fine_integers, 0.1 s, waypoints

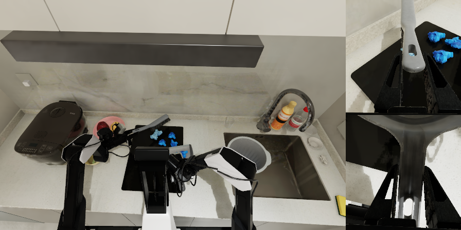R 239 -92 114, 31 7 -95, 19 -98 -1, 26. L 489 157 140, 63 -76 -18, -77 -64 1, 21. Camera -80 -65 989, 63 1 -77, 1 -100 0
23866,-9250,11430,-30514,-2893,-4884,2638,48883,15727,14012,18720,-8722,15554,2148

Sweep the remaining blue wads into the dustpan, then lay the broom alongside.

23725,-8079,9316,-30743,-3136,-4300,0,49684,18437,13230,19180,-8178,15996,0
